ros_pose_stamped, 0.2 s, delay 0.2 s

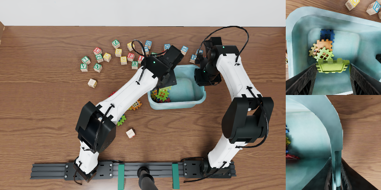R 364 -244 103, -1 1 -100, 6 -100 -1, 13. L 353 -69 152, 26 -23 -94, 15 -95 28, 55. Camera 20 37 893, 35 -2 -94, -1 -100 2
right_pose: {position: {x: 0.3635, y: -0.2444, z: 0.1032}, orientation: {x: -0.999, y: -0.030, z: 0.007, w: 0.006}}
right_gripper: {position: 0.0129}
left_pose: {position: {x: 0.3525, y: -0.0689, z: 0.1516}, orientation: {x: 0.980, y: 0.094, z: 0.118, w: 0.131}}
left_gripper: {position: 0.0554}

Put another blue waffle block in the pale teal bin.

right_pose: {position: {x: 0.3633, y: -0.2443, z: 0.1033}, orientation: {x: -0.999, y: -0.030, z: 0.008, w: 0.006}}
right_gripper: {position: 0.0057}
left_pose: {position: {x: 0.3459, y: 0.0199, z: 0.1725}, orientation: {x: 0.976, y: 0.185, z: 0.077, w: 0.089}}
left_gripper: {position: 0.0701}
